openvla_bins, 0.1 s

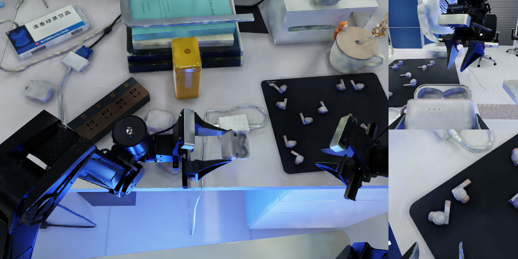R 273 59 682, -64 1 77, 48 -78 41, 34. L 60 34 654, 100 -2 -1, 2 90 -44, 59. Camera 688, 3 -44 -90

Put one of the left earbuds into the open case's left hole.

124 128 132 128 131 132 100 128 128 128 128 128 128 55
